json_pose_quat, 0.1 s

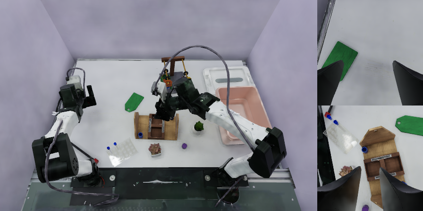R 235 10 211, 16 82 -55, 96 -26 -11, 34. L 366 394 114, 80 20 -57, 24 -97 0, 92. Camera -174 6 948, 52 0 -86, 0 -100 0
{"right": {"position": [0.235, 0.010, 0.211], "rotation": [0.324, -0.716, -0.514, -0.343], "gripper": 0.034}, "left": {"position": [0.366, 0.394, 0.114], "rotation": [0.057, -0.880, -0.108, -0.460], "gripper": 0.092}}

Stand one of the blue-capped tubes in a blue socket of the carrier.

{"right": {"position": [0.198, 0.085, 0.201], "rotation": [0.350, -0.592, -0.661, -0.300]}, "left": {"position": [0.367, 0.407, 0.123], "rotation": [0.058, -0.897, -0.123, -0.420]}}
